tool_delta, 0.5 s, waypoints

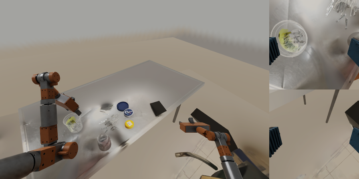R 396 745 548, 1 65 76, 100 -2 0, 88. L -384 548 498, 12 96 24, 90 0 -44, 88. Base. Camera 787, 0 61 79, 100 0 0

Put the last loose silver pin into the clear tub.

R500500500500500500500 L505521490500504501500 B500500500
